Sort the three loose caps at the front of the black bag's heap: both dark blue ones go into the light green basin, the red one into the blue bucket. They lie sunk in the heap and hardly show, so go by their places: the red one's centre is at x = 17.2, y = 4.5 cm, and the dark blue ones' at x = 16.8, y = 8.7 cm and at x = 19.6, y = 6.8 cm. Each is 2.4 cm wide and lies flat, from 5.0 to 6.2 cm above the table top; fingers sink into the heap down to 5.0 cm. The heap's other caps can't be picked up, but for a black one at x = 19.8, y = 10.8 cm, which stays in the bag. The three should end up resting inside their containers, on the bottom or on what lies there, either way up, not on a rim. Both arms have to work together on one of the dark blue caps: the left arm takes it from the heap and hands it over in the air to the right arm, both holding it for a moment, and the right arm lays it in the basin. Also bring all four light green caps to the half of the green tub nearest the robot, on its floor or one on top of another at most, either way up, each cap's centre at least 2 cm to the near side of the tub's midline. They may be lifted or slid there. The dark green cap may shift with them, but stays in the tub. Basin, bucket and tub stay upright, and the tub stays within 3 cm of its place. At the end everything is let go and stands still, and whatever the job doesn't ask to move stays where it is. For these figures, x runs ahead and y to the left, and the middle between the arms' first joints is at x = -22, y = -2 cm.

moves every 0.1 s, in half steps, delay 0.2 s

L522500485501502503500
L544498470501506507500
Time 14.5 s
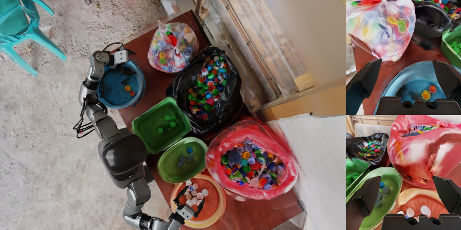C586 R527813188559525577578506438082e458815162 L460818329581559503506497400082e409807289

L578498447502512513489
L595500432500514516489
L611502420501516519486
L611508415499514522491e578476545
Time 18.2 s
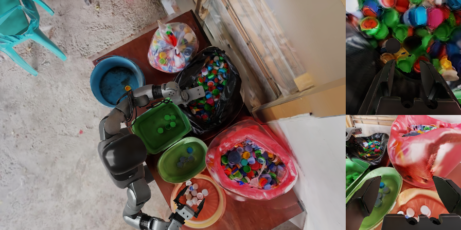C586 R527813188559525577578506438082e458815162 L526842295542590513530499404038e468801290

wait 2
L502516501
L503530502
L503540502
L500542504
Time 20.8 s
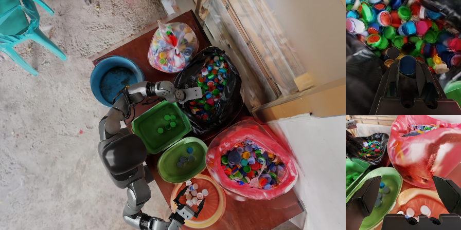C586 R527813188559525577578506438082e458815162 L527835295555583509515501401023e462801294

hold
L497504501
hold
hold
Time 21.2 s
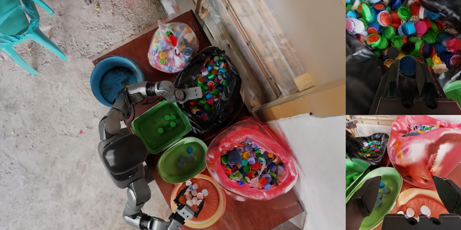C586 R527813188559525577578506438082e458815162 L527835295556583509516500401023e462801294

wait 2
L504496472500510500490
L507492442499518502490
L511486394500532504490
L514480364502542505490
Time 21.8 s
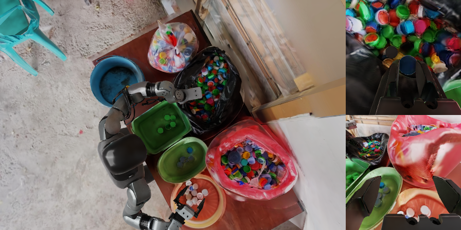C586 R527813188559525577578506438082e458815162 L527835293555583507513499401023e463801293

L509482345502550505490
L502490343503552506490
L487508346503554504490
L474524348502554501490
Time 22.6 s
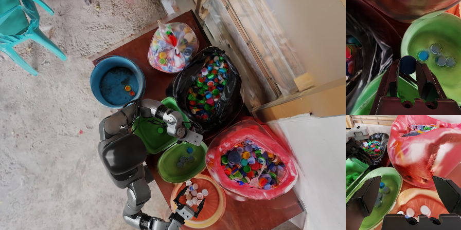C586 R527813188559525577578506438082e458815162 L524837242547585475457497410023e475805278

L428554398520534518490e520504436
L414556432532518534490
L424566460528506536490
L446580486524502527490
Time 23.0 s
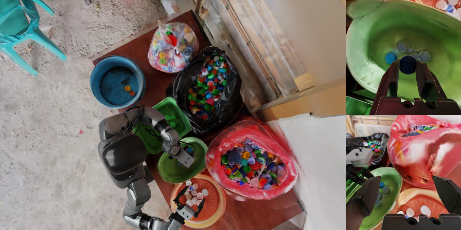C586 R527813188559525577578506438082e458815162 L514845221537588469436500423023e477809269

L475576500514500512490
L491562500507500504490
L499536502504500500514
L500516500503500499513
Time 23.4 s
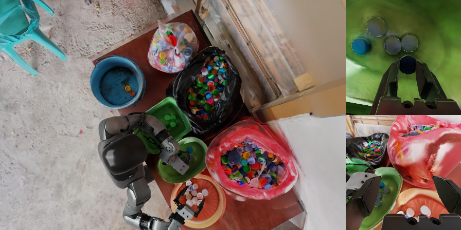C586 R527813188559525577578506438082e458815162 L506857218522595479435499424023e477812261

L497506496503502499511
L496502495
L496502495
L496502495
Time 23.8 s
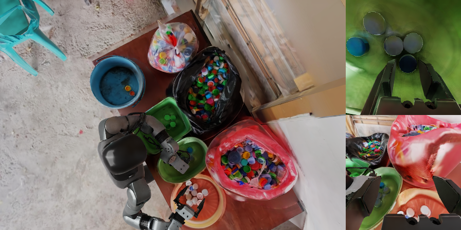C586 R527813188559525577578506438082e458815162 L506860219523595481436500424035e476812261

L497502496
L497502496
L496502495
L496502495
L496502495
L497502496
L497502496
L496502495
L496502495
L499474497498504499500
L502444497497506498500
L519414495481516485500
L534402496469526474500
L551406531465518464500
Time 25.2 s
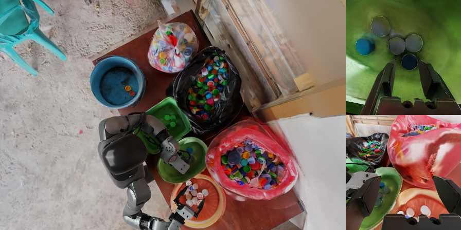C586 R527813188559525577578506438082e458815162 L507854219524595479434500425035e477811263

L563412560468504459500
L555438595478476469500e466484593
L547458609488456477500e459492578
L534474615491444488500
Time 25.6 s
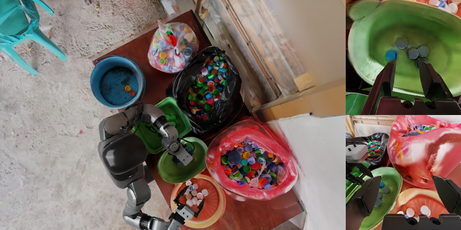C586 R527813188559525577578506438082e458815162 L516840228540584463431500427035e475807275

L533478617491442491500
L536476625494440490500
L536478628494438490500
L537480631496438491500
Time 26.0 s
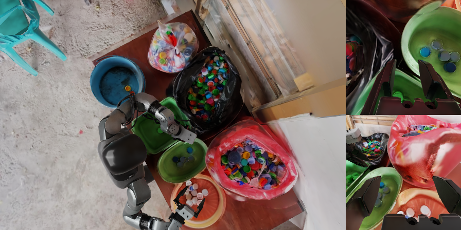C586 R527813188559525577578506438082e458815162 L523836250556579476458502409035e468807286

L536482632495436493500
L534490624496436495500
L532500616496436500500
L528512598494436506500e521506479
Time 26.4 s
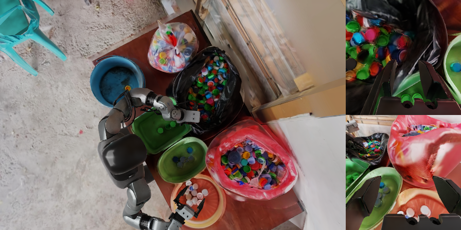C586 R527813188559525577578506438082e458815162 L529833272565576497494501400035e464806291

L527520584494436510500e533504470
L522526567494438515500
L516532566497438519500
L511528545496452516500
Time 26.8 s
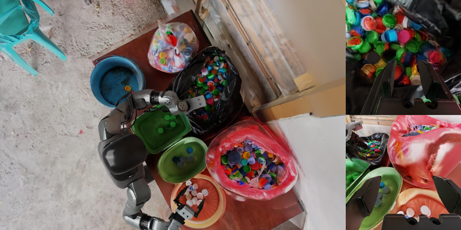C586 R527813188559525577578506438082e458815162 L534836287559579517531497405035e467806288

L507524536499464513500
L503512523501480507500
L503504511503492504500
L503498504
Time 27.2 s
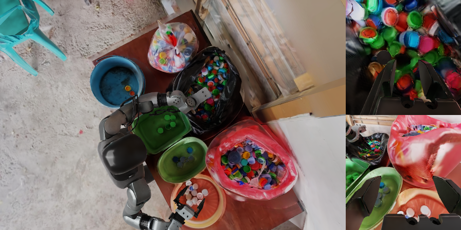C586 R527813188559525577578506438082e458815162 L535841294545585528555499417035e472804284

L504494500
L505492498
L505492498
L505492498
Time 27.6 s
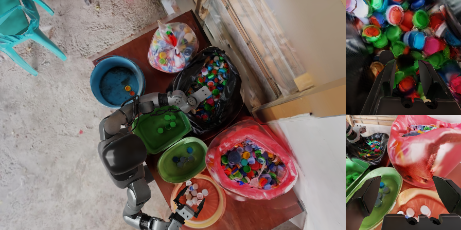C586 R527813188559525577578506438082e458815162 L535842295543585530558499418035e473803283

L505492498
L505492498
L504496500
hold
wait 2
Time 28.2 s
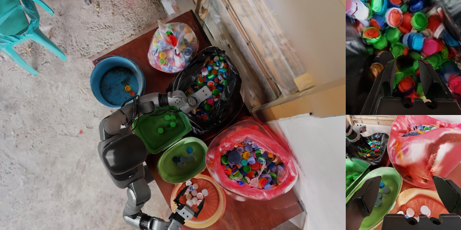C586 R527813188559525577578506438082e458815162 L536841295543585530557500418035e473803283

hold
R497496526506492497500 L501514498
R494492552513484493500 L501530498
R490488593520472488491 L500540500
R486484620527462485491 L496544503
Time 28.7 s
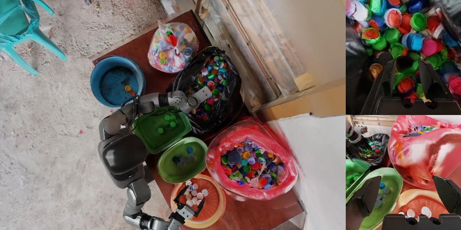C586 R527813190558523578580506440082e459816163 L536842295544584530557500418035e473803283

R482482639530456483489 L496536503
R479482644531454481493 L497532501
R477484648530454480490 L497520501500498500465
R477484648525456480493 L495512502500498500465
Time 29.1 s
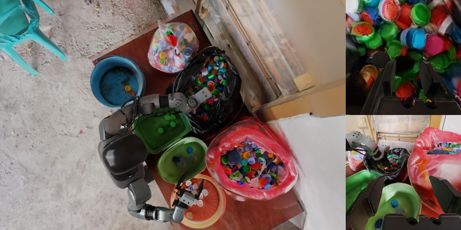C586 R525810210541504591591507459070e464822169 L536847295544584530557500418035e473805282

R477488648514460476490 L495506502499500502477
R475488651506462469493 L496506500499500502477
R474490646495466463489 L496506500501500503477
R473490643487470461493 L495506502
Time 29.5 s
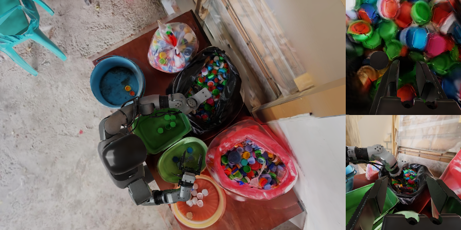C586 R523807235517487598598497482058e473827180 L537849295545584531557500418023e473805282

R476494613486478467493 L496484500499502502490
R480496585488484473500 L496462500500504500490
R485500547493490484500 L496444495501520494490
R489498524498492492500 L499436493503536486490
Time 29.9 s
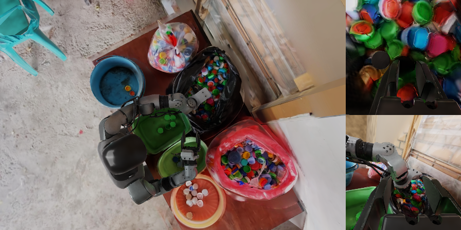C586 R521805256500491600597476498047e483828189 L536848295544584531557501418023e472805282

R491496511 L498446492506544485490
R491492509 L497462485505548487490
R491490509 L496478486503538490490
R491490509 L495486493504528493490
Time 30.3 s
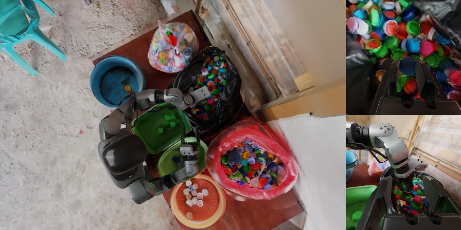C586 R520806259498494600596473501046e485827190 L536837296556579525541500409023e469803288

R491490509 L497496494500514496490
R491490509 L497500498501506498490
R491490509 L496504500
R491490509 L496504503
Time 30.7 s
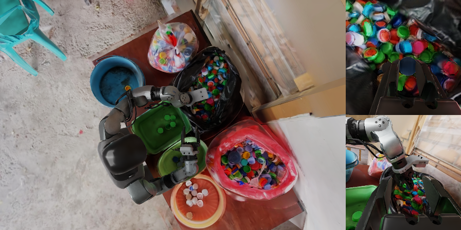C586 R520806259498493600596473501046e485827190 L536834294563576517526500403023e466802291

R493494505 L496504503
R496496503 L496504503
R497496501 L496504503
R497496501 L496504503
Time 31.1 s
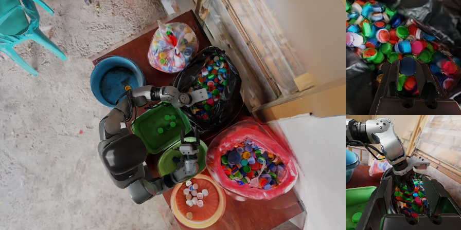C586 R519805260496493600596472502046e485827191 L536834294563576517525500403023e466802291

L496504503
L496504503
L496504503
L496504503
L496504503
L496504503
L496504503
hold
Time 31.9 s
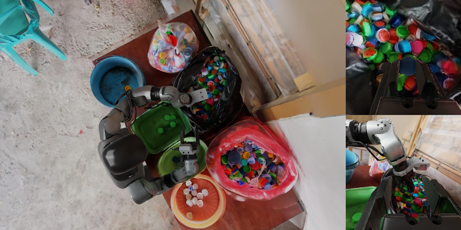C586 R519805260496493600596472502046e486827191 L536834294563576517525500403023e466802291

hold
hold
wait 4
L497492498489504499490
L492484493480508496490
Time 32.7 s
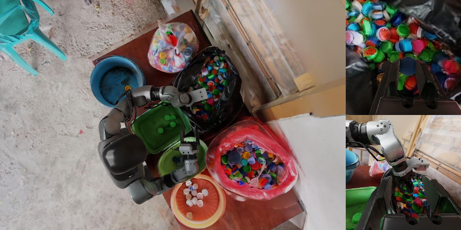C586 R519805260495493600596472502046e486827191 L536835294563576517526500403023e466802291

L484472487465512492490
L482462479454516488490
L481456473448520487490
L480452470443522487490
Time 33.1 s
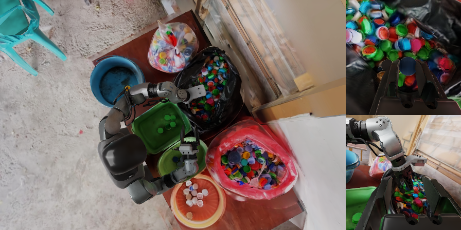C586 R519805260495493600596472502046e486827191 L534832294565576505522487403023e463801293

L480454470442522489490
L480452470442522486490
L482450467442522486490
L481452469443520487490
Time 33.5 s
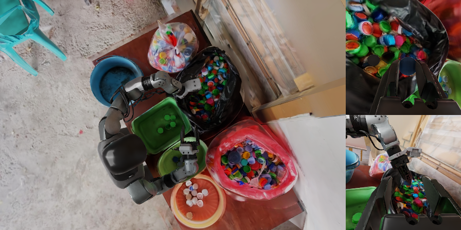C586 R519805260495493600596472502046e486827191 L530825290569568474509456411023e459798297

L483454468445520488490
L482456467446520486490
L483458465445520488490
L482460463445520488490
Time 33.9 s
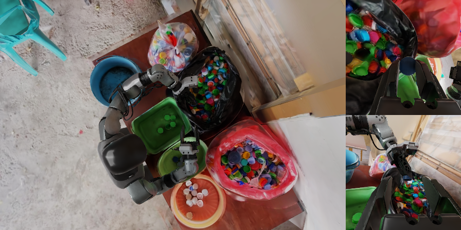C586 R519805260495493600596472502046e486827191 L527817285569548445494429430023e458796298

L483462461444518490490
L486460456445520488490
L486462456445520488490
L487462454447520489490
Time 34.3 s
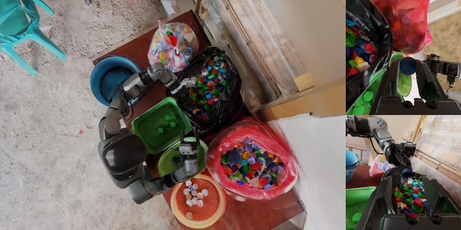C586 R519805260495493600596472502046e486827191 L524810278564522426481412457023e458797298

L489474466458514493490
L492476473467510493490
L496484486481506494490
L499488493489502496490
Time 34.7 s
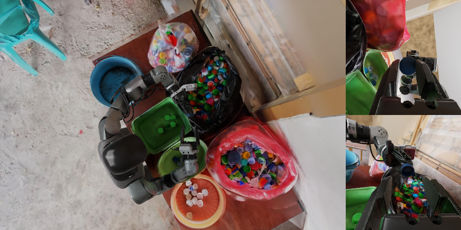C586 R519805260495493600596472502046e486827191 L522805271557497418473405485024e460800296

L501494498
hold
L501494498
L499494497
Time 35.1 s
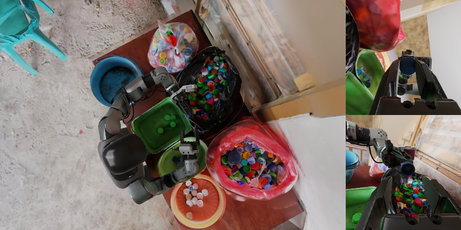C586 R519805260495493600596472502046e486827191 L521804270556492417472405490024e460801296

hold
hold
hold
hold
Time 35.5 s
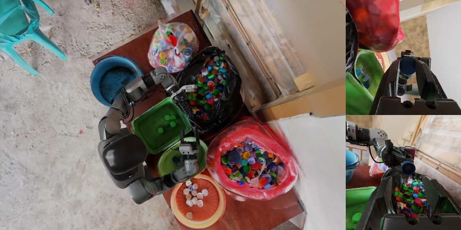C586 R519805260495493600596472502046e486827191 L521803270556491417471405491024e460801296

hold
hold
hold
R503500520
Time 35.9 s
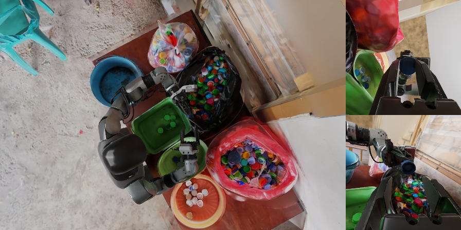C586 R519805260495493600596472502046e486827191 L521803270555490417471405492024e460801296

R505498537
R507500550
R507504550
R504506541
R504508534
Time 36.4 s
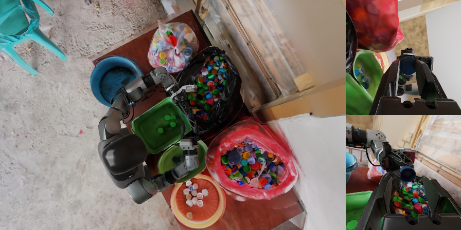C586 R519803266495492600596471503046e488827195 L521803270555490417471405492024e460801296

R503506520497502501460
R501504510499502502460
R501504503499502502467
R501502503499502502478
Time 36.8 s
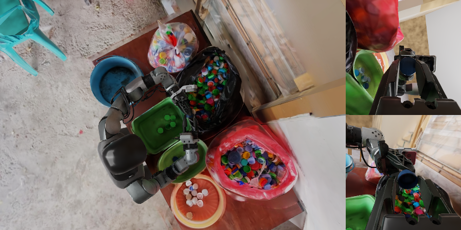C586 R520804271495493600596471503028e489826198 L521803270555490417471405492024e460801296

R502502501499502502478
R502502501499500502478
R503502502
R503502502
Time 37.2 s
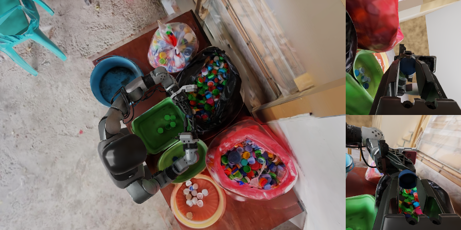C586 R520804271495493600596471503023e489826198 L521803270556490417471405492023e460801296

R503504502
R502504501
hold
hold
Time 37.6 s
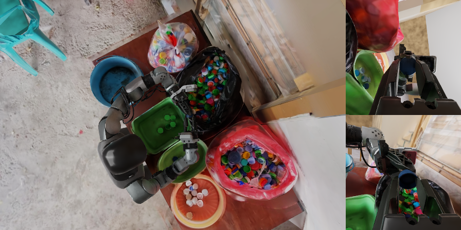C586 R520804272495493600596471503023e489826198 L521803270556490418471405491023e460801296

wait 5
L500500500500502500517
L500500500500502500517
L500500500500500500515
R498496499 L503500506
R497502473497500496490 L493506526509496500500
R497510448495500497490 L483510543516494500500
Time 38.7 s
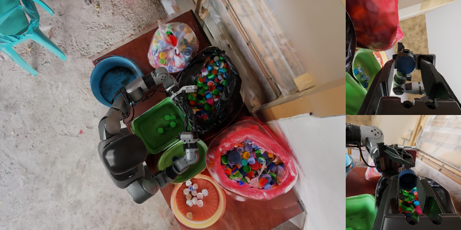C586 R520805272496494600596473502023e489826198 L521803269554491417472404492039e460800296

R489536421475498500490 L491528545537490504500
R481554411460494503490 L504538534553488504500
R473570409448492503490 L515540522562488504500
R471574413445492504490 L519540520566486505500
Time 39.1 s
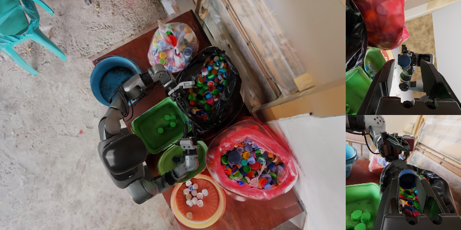C586 R520811262496505600596473505023e487827191 L519806275557501418473406480040e458798298

R470578415442494505490 L521536521564486504500
R473580412441496504490 L521530521564486501500
R476582411442496502490 L522532522563484503500
R473584412441494504490 L522528522564484501500
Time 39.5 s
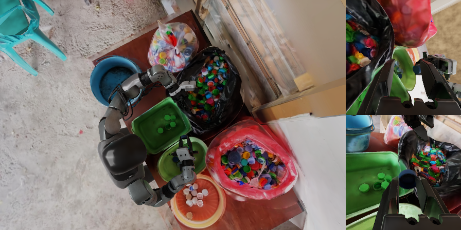C586 R514824247490538592596481518023e486824177 L522814277560534428479419445040e457797298

R476584411441494504490 L522532522563484503500e502496501
R474586410439494503490e504452443 L521532521563486503500e505496498
R474578410440496501490e509448448 L521538521562484507500
R473572412439496498490 L522536522562482507500
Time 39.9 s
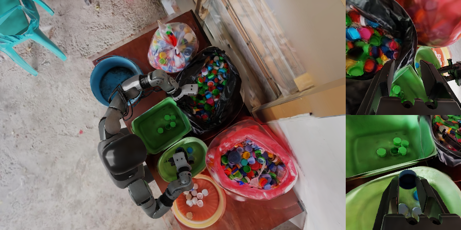C586 R509840231485567572596492527023e485818167 L525820279563559450486446417040e457797298

R468550422442498493490 L526542524560478511500
R467536424441498488490 L527548529558474514500
R470536440450500486490 L527558533546466521500
R474544451461500488490 L524566539536458527500
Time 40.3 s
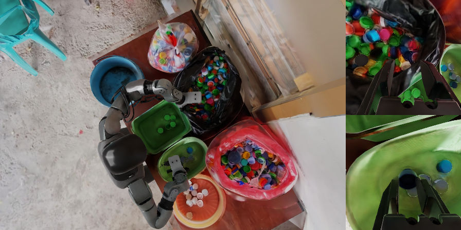C586 R504851217485589543595501532023e487811160 L529828281562576481496479402040e462799295

R484550471477502492490 L518558537520458525500
R496548482487500495490 L513546535512464520500
R505530491495502497490 L506524531506476510500
R505514491 L503508524504488505500
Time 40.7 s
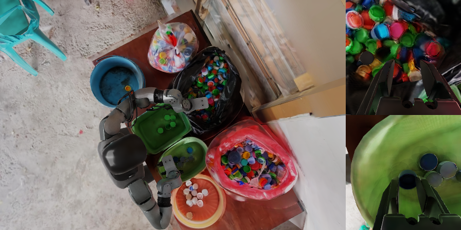C586 R499858210489596524595503532023e490809160 L533839283551586505516497401040e470800289

R506504494 L501498519504494500500
R506502494 L501496514
R507500495 L500496512
R506500497 L501496510
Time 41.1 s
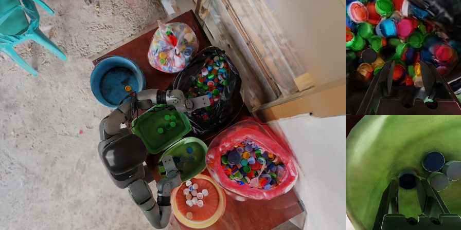C586 R499861210489597523595503532023e489810161 L533841285547588510523499403040e471800287

R505500496 L503496511
R506500494 L503496511
R506500494 L501496510
R507500495 L501496510
R507498495 L501496510
R507498495 L501496510
R507498495 L503496511
R507498495 L501496510
R507498495499500497514 L500514512
R505498496499500497512 L502528513
R504500497499500497510 L501538514
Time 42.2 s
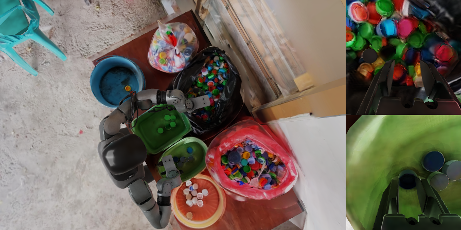C586 R499861210490597523595503532024e489810161 L533841285547588510523499403040e471800287

L502538513
R501470498 L501534514
R500440500502500501500 L502530513
R506400517519500506500 L500516512503496499460
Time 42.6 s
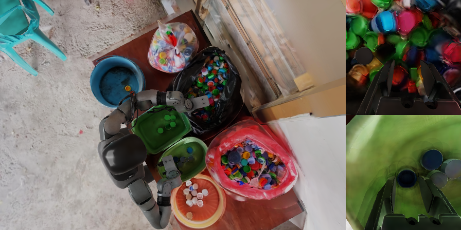C586 R500861210491597522595502532034e489809160 L533847286547588510523499403040e471802287

R512376532536502513500 L500504512503496499460
R512390536539500512500 L498502508503498499474
R514414533534500510500 L497502510503498499478
R505452519520498504500e505492498 L498502508503498499478
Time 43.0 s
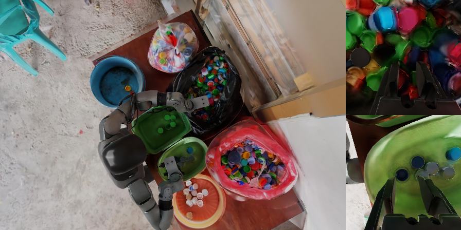C586 R501845213487593534595502531034e491807159 L533850286548587510523499403023e471803286

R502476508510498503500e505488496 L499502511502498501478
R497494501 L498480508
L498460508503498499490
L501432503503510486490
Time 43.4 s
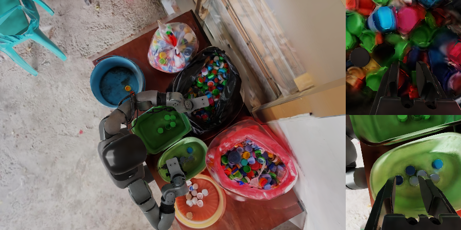C586 R502837216484588544595502532034e492806159 L533850286548587510523499403023e470803287

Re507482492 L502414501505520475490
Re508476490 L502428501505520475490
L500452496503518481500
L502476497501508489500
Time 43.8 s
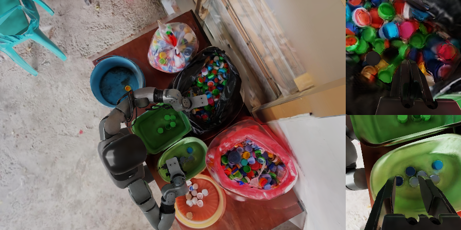C586 R502837216484588544595502532034e492805159 L533839287554583509516500401000e468801290

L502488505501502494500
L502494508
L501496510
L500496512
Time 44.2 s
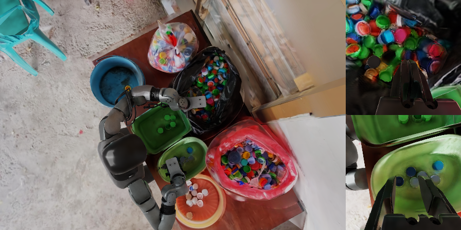C586 R502837216483588544595502532034e492803158 L533836285559580505509499400000e466801292

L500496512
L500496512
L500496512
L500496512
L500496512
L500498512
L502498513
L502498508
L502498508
